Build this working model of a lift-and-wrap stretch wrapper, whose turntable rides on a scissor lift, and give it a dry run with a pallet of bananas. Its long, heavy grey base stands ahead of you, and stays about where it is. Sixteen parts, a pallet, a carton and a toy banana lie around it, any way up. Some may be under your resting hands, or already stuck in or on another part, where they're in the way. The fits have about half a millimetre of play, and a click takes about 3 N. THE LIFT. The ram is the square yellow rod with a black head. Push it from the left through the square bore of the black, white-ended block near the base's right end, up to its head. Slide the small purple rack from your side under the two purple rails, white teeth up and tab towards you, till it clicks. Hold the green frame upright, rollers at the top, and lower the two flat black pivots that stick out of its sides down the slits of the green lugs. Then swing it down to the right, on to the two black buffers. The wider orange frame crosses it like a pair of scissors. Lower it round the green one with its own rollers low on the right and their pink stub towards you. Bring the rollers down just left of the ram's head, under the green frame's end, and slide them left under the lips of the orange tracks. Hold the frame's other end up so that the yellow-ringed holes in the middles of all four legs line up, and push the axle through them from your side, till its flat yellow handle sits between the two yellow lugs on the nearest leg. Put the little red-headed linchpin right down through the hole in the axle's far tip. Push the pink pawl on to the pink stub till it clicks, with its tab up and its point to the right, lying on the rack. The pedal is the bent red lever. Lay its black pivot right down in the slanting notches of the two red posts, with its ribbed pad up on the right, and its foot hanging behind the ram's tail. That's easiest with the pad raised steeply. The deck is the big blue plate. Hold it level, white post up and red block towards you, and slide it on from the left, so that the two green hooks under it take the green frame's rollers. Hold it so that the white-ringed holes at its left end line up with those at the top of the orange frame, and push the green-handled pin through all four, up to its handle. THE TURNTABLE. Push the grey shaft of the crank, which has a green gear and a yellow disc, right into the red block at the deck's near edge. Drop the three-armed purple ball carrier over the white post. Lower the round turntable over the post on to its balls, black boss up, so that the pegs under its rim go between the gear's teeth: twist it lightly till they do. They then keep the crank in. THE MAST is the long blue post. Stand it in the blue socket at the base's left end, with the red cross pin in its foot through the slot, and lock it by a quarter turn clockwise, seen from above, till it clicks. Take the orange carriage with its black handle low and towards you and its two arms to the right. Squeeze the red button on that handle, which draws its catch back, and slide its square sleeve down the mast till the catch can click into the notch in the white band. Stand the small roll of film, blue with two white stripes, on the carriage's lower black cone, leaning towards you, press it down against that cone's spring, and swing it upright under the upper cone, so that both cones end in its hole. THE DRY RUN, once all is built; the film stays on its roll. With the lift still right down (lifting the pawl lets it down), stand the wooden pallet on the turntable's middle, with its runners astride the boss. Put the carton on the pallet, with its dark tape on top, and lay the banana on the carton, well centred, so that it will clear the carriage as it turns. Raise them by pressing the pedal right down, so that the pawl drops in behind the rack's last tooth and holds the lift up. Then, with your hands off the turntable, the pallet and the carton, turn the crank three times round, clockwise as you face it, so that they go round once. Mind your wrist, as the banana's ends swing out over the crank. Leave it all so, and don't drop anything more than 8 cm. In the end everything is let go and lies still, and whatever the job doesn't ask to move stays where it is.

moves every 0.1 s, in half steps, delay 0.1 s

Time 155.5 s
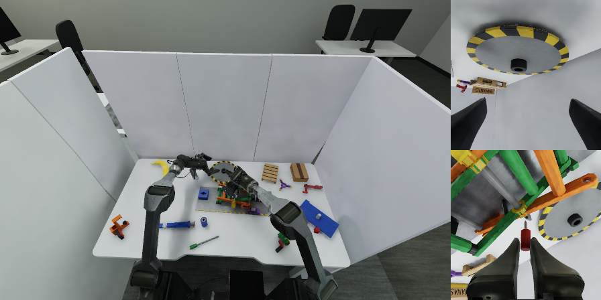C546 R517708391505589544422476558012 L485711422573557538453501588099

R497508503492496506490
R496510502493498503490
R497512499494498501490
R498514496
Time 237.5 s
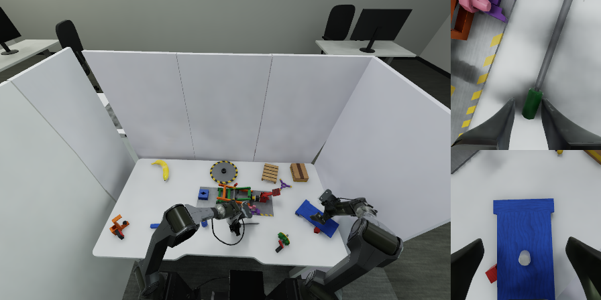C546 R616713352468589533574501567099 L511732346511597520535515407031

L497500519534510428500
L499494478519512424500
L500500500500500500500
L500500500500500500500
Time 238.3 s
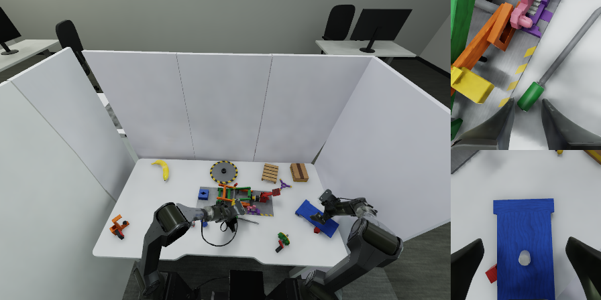C546 R616713352468589533574501567099 L511732351527592530537519409031

L498484495498504505500
L498462495497508508500
L502462495495524513500
L510464498496536515500
L513474501497546517500
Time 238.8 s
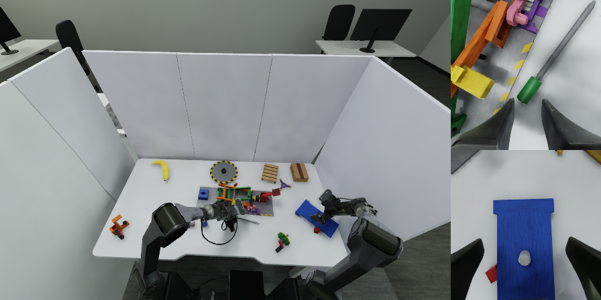C546 R616713352468589533574501567099 L511729349523594525531518406031

L511482500496548520500
L506490499494548520500
L504494498493546523500
L503494497492544521500
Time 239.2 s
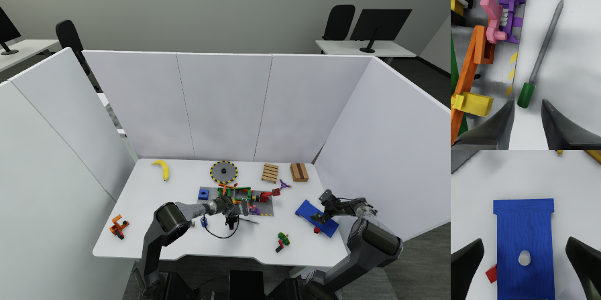C546 R616713352468589533574501567099 L513727349519597517504517401031

L503494497493540518500
L503496497495526513500
L502496499497514508500
hold
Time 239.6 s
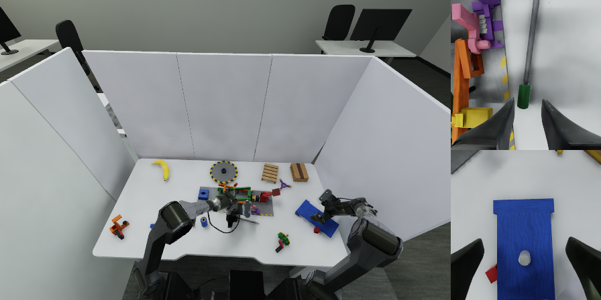C546 R616713352468589533574501567099 L513726349512599510484512402031

hold
hold
hold
hold
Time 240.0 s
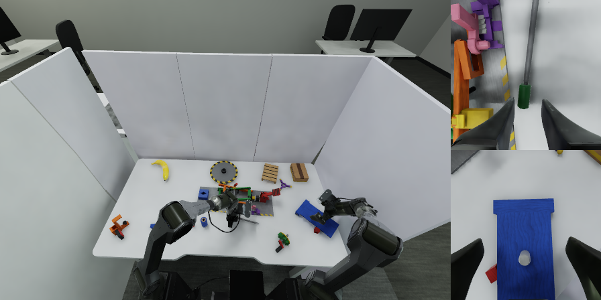C546 R616713352468589533574501567099 L513726349512599510483512402031

hold
hold
hold
L500510504
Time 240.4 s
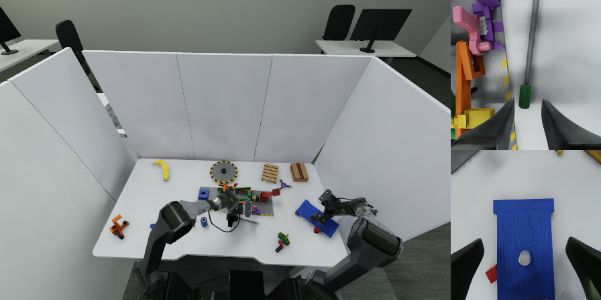C546 R616713352468589533574501567099 L513726349512599510483512402031

L501518506502498499500
L501522508
L501518508
L501516508
L503516507
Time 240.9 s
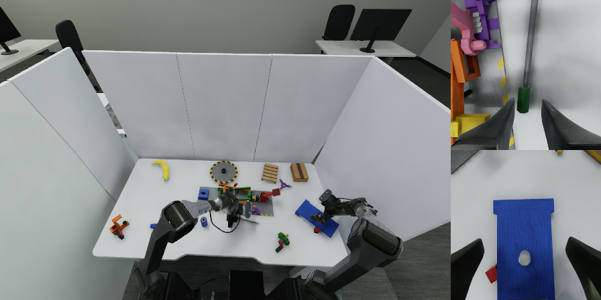C546 R616713352468589533574501567099 L513729349511599509483511402031

L502518505
L502518505
L502514505
L502508504
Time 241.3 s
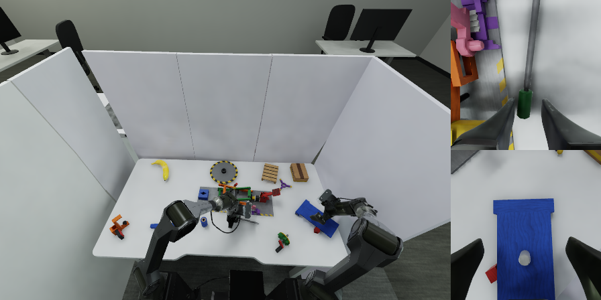C546 R616713352468589533574501567099 L514731350512599509483511402031

L502504504504500498475
L502502504504500498475
L500502504504500498488
L499502503502500499493
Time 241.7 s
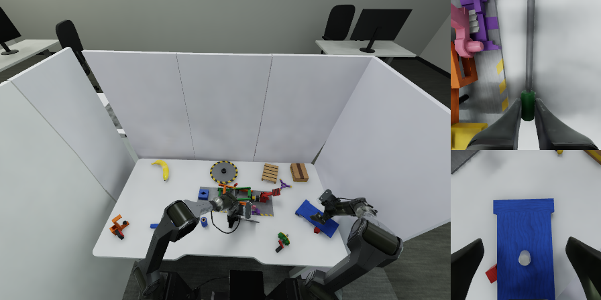C546 R616713352468589533574501567099 L514732350512599510483512402016

L499502503502500499492
L498502501502500499492
hold
hold
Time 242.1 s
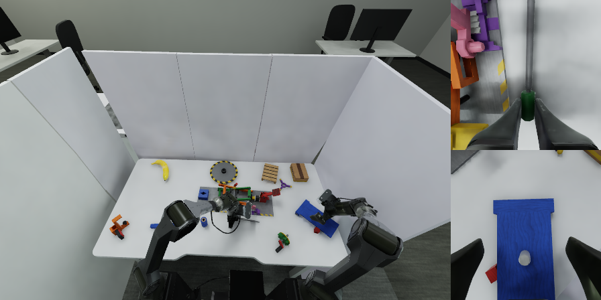C546 R616713352468589533574501567099 L514732350513599510483513402016

hold
hold
L500482489498492501490
L499462478496484500490
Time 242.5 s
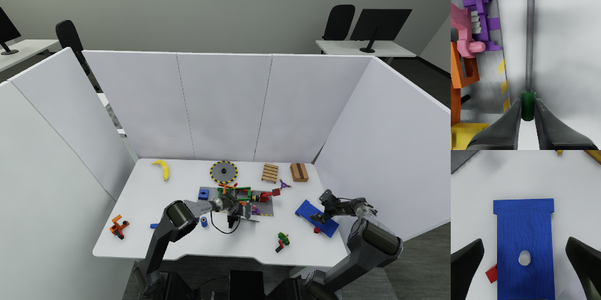C546 R616713352468589533574501567099 L514732350513599511483513402016

L496466458492466497490
L498474437489452496490
L500486426487442495490
L501492425486438493490
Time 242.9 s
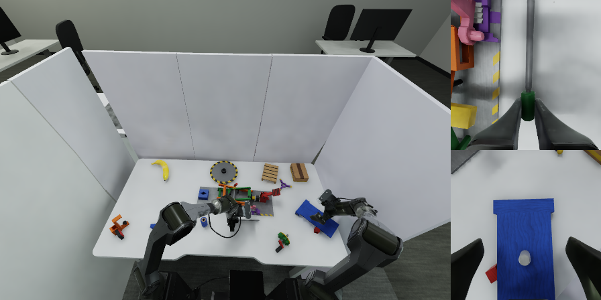C546 R616713352468589533574501567099 L512729344511599510503509400016

L503492429488436492490
L507490431489436490490
L508496444491446491490
L509502457492458493490
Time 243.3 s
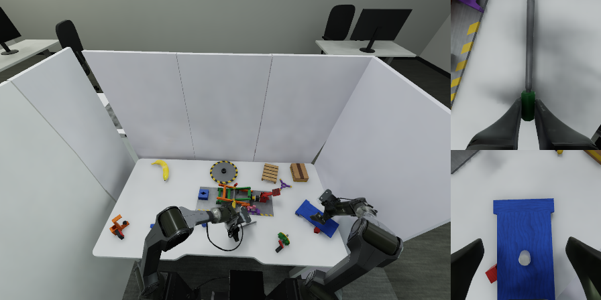C546 R616713352468589533574501567099 L511730332509599506537503407016

L510510474495474494490
L511516486498486495490
L513510494500496496490
L511506495
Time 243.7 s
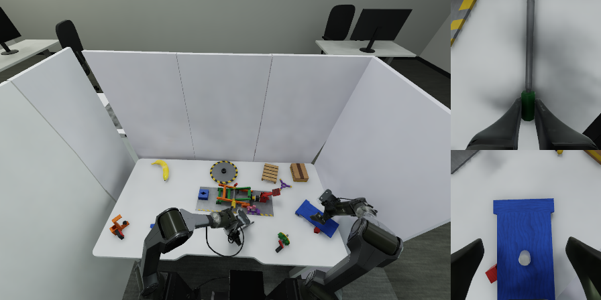C546 R616713352468589533574501567099 L511732329510599506551500414015

L508502494
L506502493
L506502493
L506502493
L506502493
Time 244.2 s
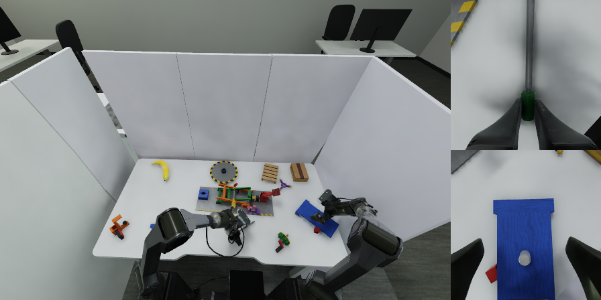C546 R616713352468589533574501567099 L512732329511599507551500414015

L503502497
hold
hold
hold
L501502497500500500517
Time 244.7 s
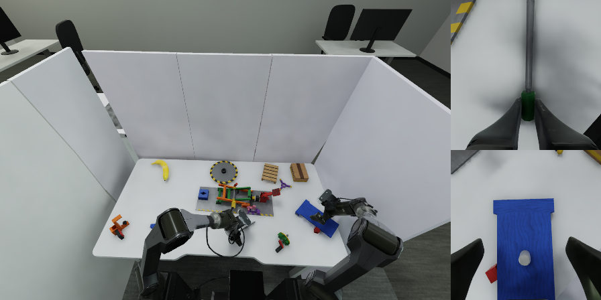C546 R616713352468589533574501567099 L512732329512599507551500414015

L501502497500500500517
L502500499500500500512
L502494504
L502494504
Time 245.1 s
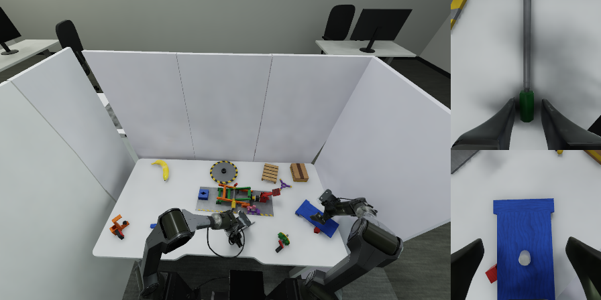C546 R616713352468589533574501567099 L512733328511599506550500413030

L502494504
L502486504
L501478502
L501468502
L501460502
L496464502508498483500
L494470501518498466500
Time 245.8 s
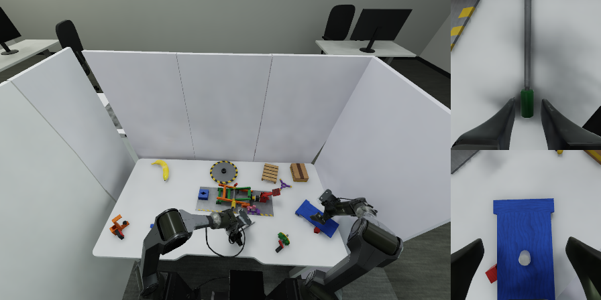C546 R616713352468589533574501567099 L512728328513599507550500414030

L493480499525500454500
L496484502529500448500
L498484505530500449500
L499484507531500451500
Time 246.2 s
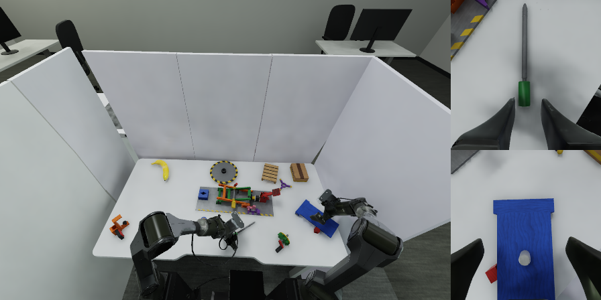C546 R616713352468589533574501567099 L511727326537591519550498414030

L498486505530500454500
L497488508531500457500
L496490506529500461500
L497494503528502464500
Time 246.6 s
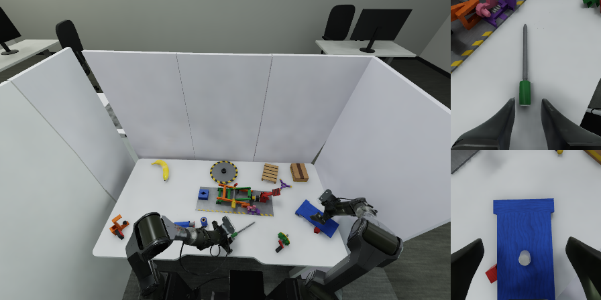C546 R616713352468589533574501567099 L510726326555578530550499413030

L498498501520502476500
L499498503511502486500
L501496502506502495500
hold
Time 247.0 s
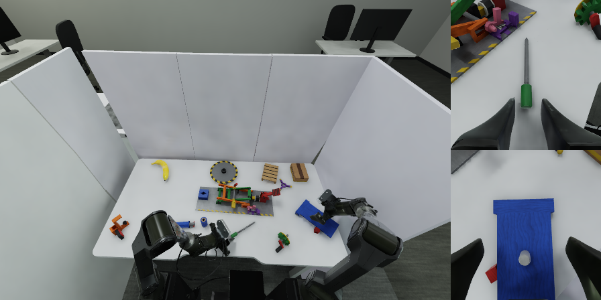C546 R616713352468589533574501567099 L510726326564567537550500414030

hold
hold
hold
hold
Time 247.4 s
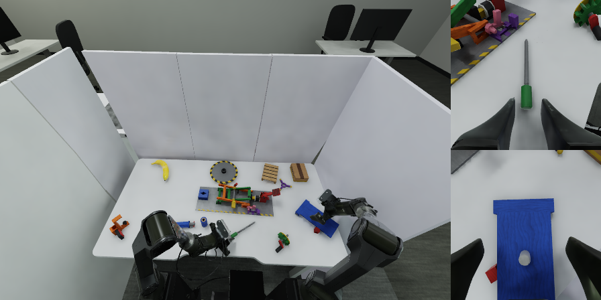C546 R616713352468589533574501567099 L510725326565566538550501413030

L507510506
L512516512
L515518515500498500500
L517508514
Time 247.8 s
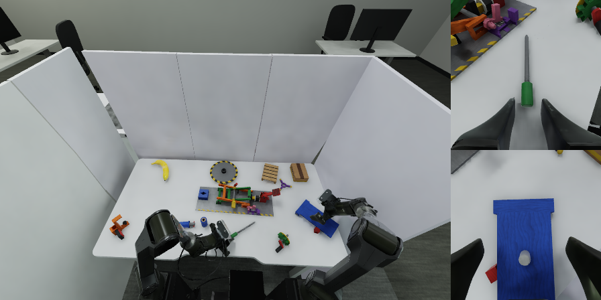C546 R616713352468589533574501567099 L509728326564567537550501413030

L517504514
L516504512
L518504512
L519506513
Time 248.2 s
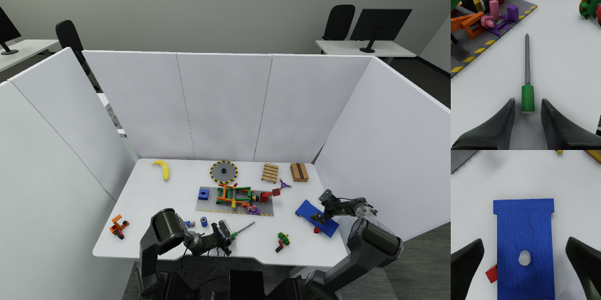C546 R616713352468589533574501567099 L511730328564568537550501413030

L518504512
L513500510
L510496509
L508494507501500497476
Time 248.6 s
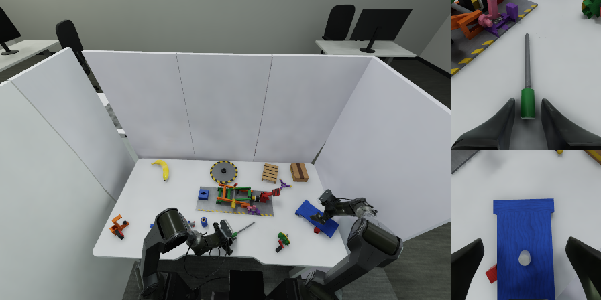C546 R616713352468589533574501567099 L513732328564568537550501413030

L507494506501500497476
L507496506499498498488
L507496506499500498493
L506496504499500498493
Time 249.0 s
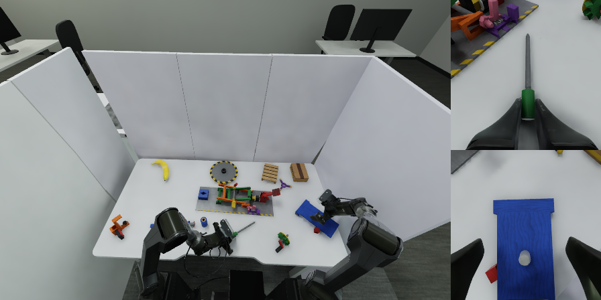C546 R616713352468589533574501567099 L513731329564567538550501413015

L503500501500500500493
hold
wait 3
L499476498
L501452497
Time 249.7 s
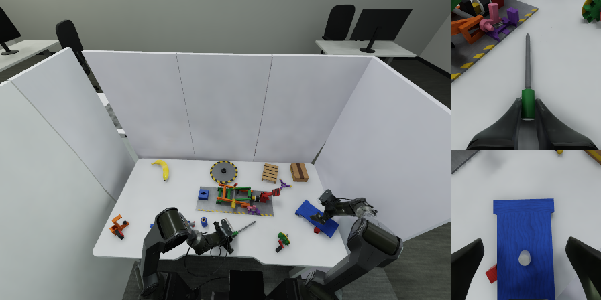C546 R616713352468589533574501567099 L513731329564567538550501413015

L507422501499490487490
L515404504499480478490
L517386508495462460490
L513378510492450449490
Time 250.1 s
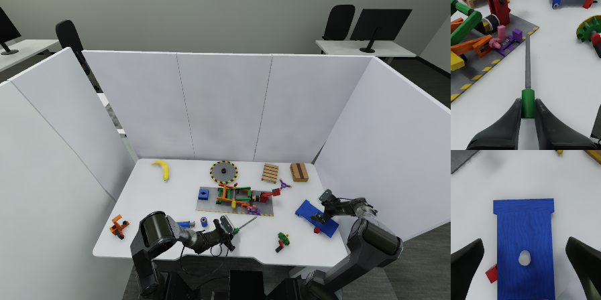C546 R616713352468589533574501567099 L515719330566563542555498417015

L493394508487438447490
L470414507482432449490
L434472499476426465490
L405520494471422480490
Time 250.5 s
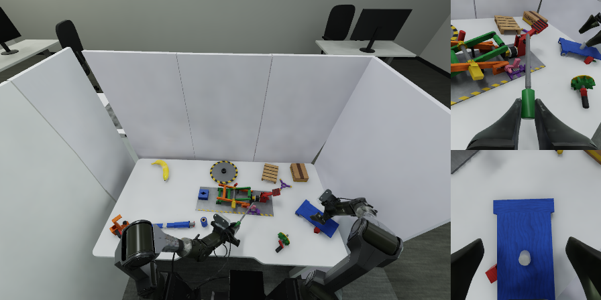C546 R616713352468589533574501567099 L515704331564549559575475439015

R498516501 L383558489475426498490
R495534502500498500500 L372572487478430510490
R495546502 L388562489487444515490
R497548503 L407546489491458515490
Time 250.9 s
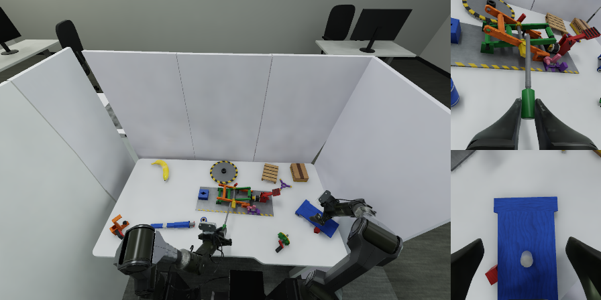C546 R616716352468589532573502568099 L498711329539557572592467477015

R498530505 L442522493498476510490
R501516506 L466508498501488506490
R501504506 L483502501502496504490
R500502504 L490500502
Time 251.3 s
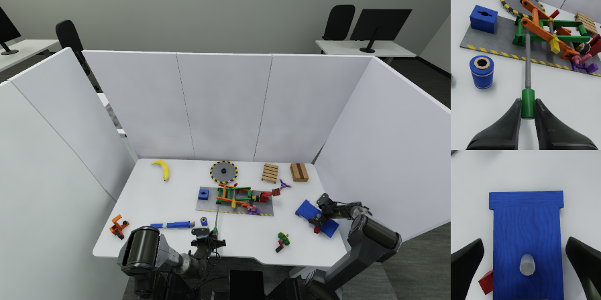C546 R616721352468589532573502568099 L490715328526561575595470491015

R500500504 L490500502
R500500504 L490500502
R500500504 L492500501
L494498501
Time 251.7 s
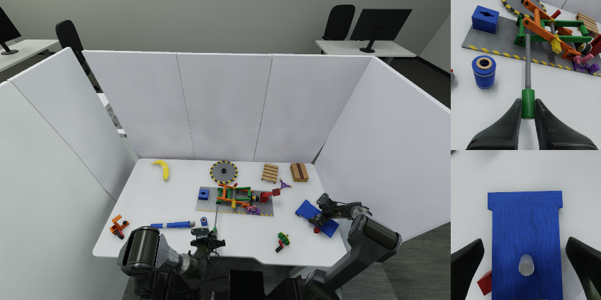C546 R616721352468589533573501568099 L490716328525561575595471492015

hold
hold
hold
hold
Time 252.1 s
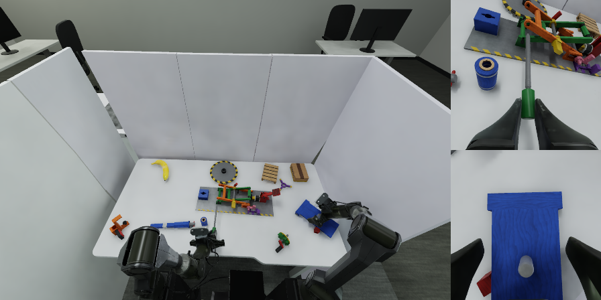C546 R616721352468589533573501568099 L489716328525561575595471492015

hold
R497510503
R494516507
R493520508
R494516505
R495514502
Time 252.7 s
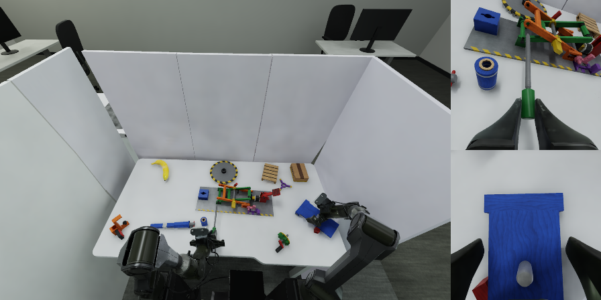C546 R615724354468589533573501568099 L489716328525561575595472491015

R495514504
R494516505
R494516505
R495512502
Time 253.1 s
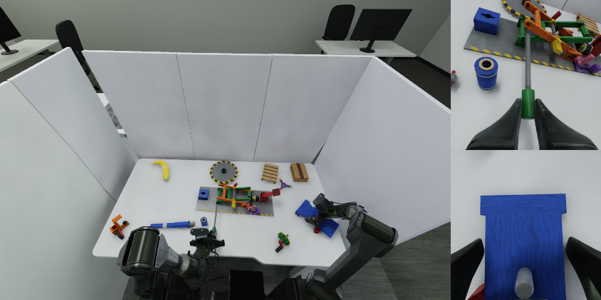C546 R614726355468589533573501568099 L489715328525561575595471491015

R496508500
R497504499
R497502497500498500480
R498500496500498500480
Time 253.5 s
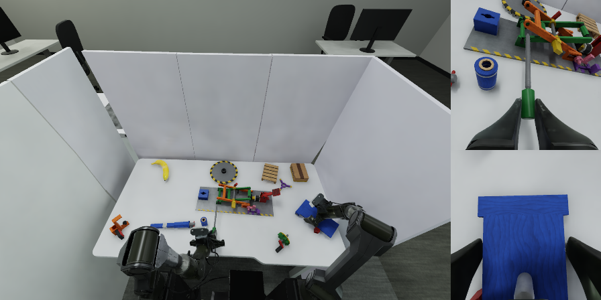C546 R614727355468589533573501568091 L489715328525561575595471491015

R499500498500498500489
R499500498500498500489
R499500498500498500489
hold
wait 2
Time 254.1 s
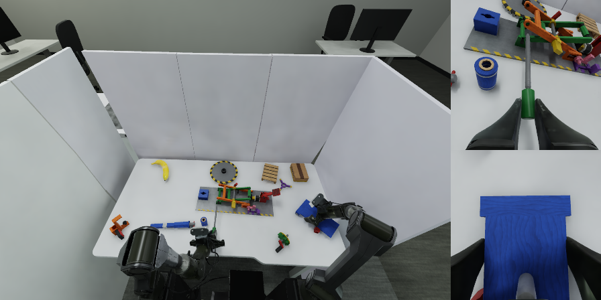C546 R614727355468589533573501568091 L489715328525561575595471491015

hold
R493476499
R484454498
R469428499500492500490
